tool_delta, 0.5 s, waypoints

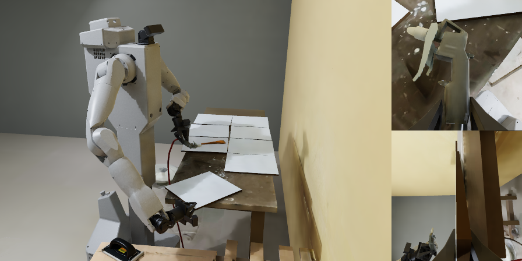R -6 868 1375, 71 1 71, -1 100 0, 10. L -62 747 1855, 32 77 -56, -86 0 -51, 29. Camera 877, 0 34 94, 100 0 0

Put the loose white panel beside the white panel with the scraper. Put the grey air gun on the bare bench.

R455476446507519502490 L500499500500500500471
